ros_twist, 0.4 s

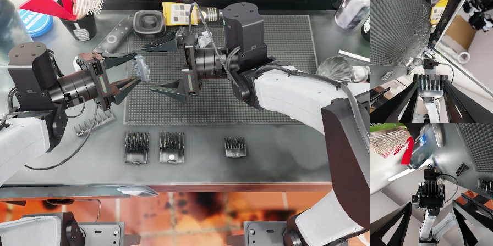R 316 59 165, 4 98 -20, -58 -14 -80, 80. L 324 101 149, 50 -84 -22, 62 16 77, 47. Camera 7 3 701, 34 -1 -94, -1 -100 1

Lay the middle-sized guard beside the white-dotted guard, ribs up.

right_twist: {linear: {x: 0.001, y: 0.007, z: -0.003}, angular: {x: 0.00, y: 0.01, z: 0.00}}
right_gripper: {position: 0.081}
left_twist: {linear: {x: 0.000, y: 0.000, z: 0.000}, angular: {x: 0.00, y: 0.00, z: 0.00}}
left_gripper: {position: 0.037}
